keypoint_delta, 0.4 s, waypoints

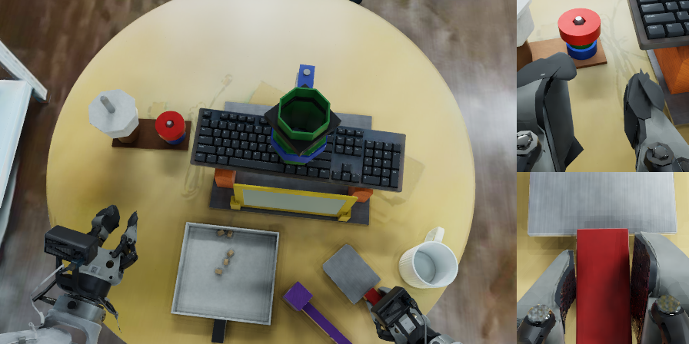R 241 891 18, -48 64 60, 78 -1 63, 28. L -232 701 152, 27 17 95, 96 0 -27, 23. Camera 918, 0 95 31, 100 0 0

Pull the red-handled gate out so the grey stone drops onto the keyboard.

R500507500520498518477499483 L499500500505499499496499502
